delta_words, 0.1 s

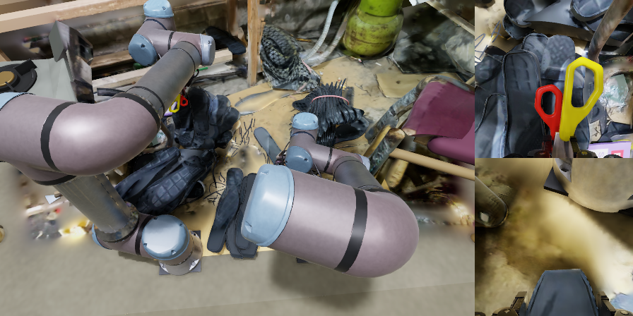R 239 895 407, 12 95 -28, -92 0 -40, 70. L -224 693 718, 0 100 -1, -99 0 -11, 19. Camera 914, -1 85 52, 100 1 0

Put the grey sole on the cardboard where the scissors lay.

R right 1 down 4 near 2 tipaway 0 close 40 L right 0 close 19
